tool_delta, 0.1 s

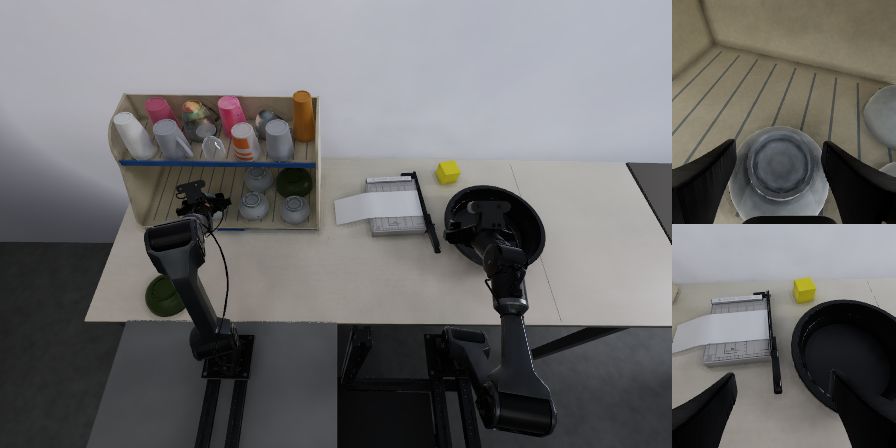R 351 736 444, 1 65 76, 100 0 -1, 80. L -406 925 651, -23 57 79, 96 0 28, 73. Camera 1017, 2 86 52, 100 -2 0

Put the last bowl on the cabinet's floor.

R500500500500500500501 L505492477500501501501
